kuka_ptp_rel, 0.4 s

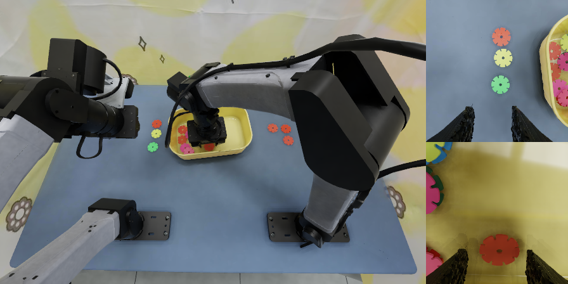R joints 48 112 77 -56 0 40, 233 33 24, -1 0 -100, 14 -99 0, 48. L joints -4 56 51 -61 -2 -4, 221 221 146, 41 1 -91, 0 -100 -1, 32. Camera -13 7 538, 44 2 -90, 1 -100 -2

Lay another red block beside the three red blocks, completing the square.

R: PTP_REL {A1 0.12, A2 0.76, A3 -1.51, A4 2.39, A5 -1.47, A6 0.22}
R: GRIP(48.9)
L: GRIP(32.4)
